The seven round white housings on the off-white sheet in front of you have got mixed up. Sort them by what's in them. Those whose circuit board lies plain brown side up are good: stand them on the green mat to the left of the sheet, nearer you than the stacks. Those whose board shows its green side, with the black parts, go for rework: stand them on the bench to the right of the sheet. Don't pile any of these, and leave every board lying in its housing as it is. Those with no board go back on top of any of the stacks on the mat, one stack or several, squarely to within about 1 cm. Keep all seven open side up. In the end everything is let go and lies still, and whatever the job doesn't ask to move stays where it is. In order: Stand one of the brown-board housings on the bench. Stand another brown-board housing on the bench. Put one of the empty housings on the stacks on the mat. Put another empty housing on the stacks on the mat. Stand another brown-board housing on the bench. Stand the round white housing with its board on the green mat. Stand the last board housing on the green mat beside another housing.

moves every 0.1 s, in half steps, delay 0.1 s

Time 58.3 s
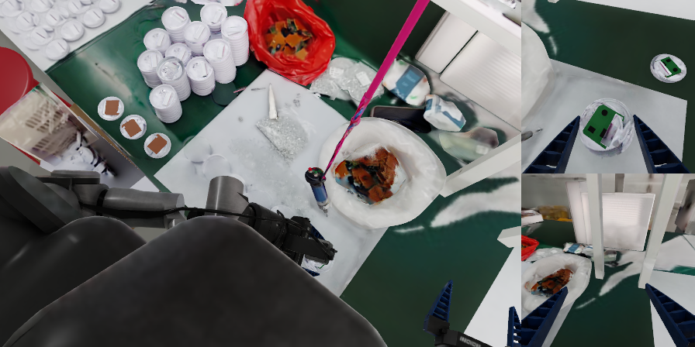C574 R593664244539528588592498460101e506647153 L536710260573564477469501405066e421656280

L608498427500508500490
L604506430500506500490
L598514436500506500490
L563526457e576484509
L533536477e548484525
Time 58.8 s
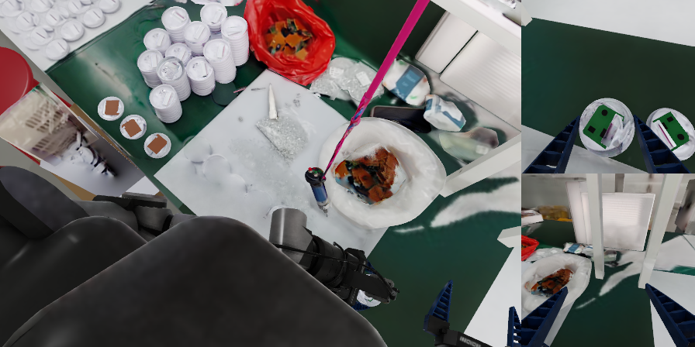C574 R593664244539528588592498460101e506647153 L562712243572564472464500407066e447659271

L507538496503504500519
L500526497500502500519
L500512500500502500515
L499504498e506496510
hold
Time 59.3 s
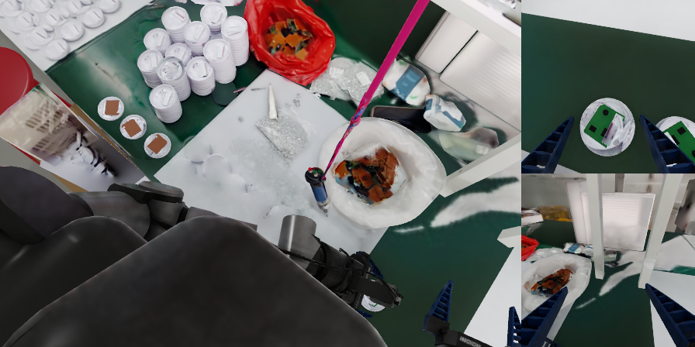C574 R593664244539528588592498460101e506647153 L564718241571564471463500407083e452657275

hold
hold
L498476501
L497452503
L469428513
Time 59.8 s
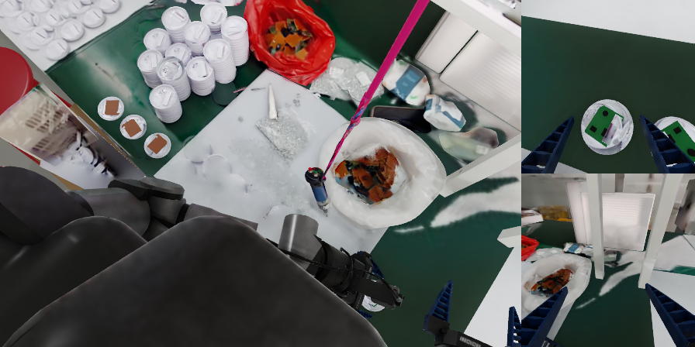C574 R593664244539528588592498460101e506647153 L564714241571564471462500407083e451656277

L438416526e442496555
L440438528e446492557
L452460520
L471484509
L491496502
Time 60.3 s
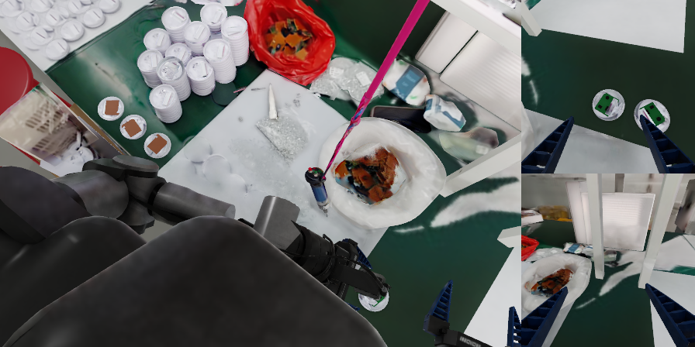C574 R593664244539528588592498460101e506647153 L552699246572564471462501407083e441655286

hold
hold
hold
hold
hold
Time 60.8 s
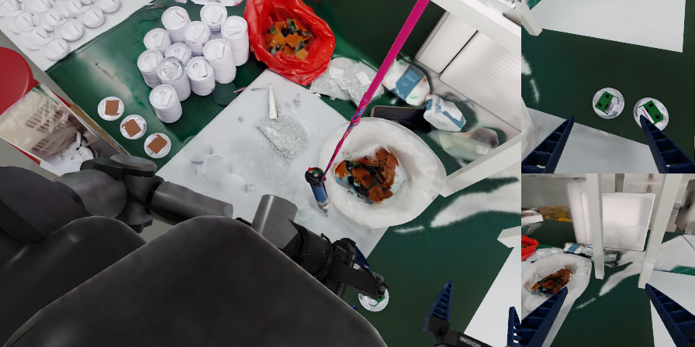C574 R593664244539528588592498460101e506647153 L552699246571564471462501407083e440655286

hold
hold
hold
hold
hold
